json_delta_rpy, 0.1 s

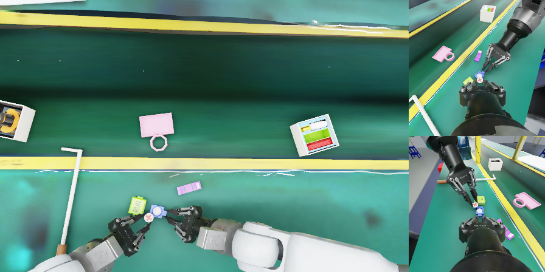R 328 63 11, 16 67 -73, 97 -24 0, 13. L 318 114 37, 27 -41 -87, -83 -56 0, 23. Camera 430 12 868, 13 -6 -99, 0 -100 6

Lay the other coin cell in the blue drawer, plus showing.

{"right": {"grip": 0.00}, "left": {"position": {"x": 2.1, "y": -3.8, "z": -1.1}, "grip": 0.00}}
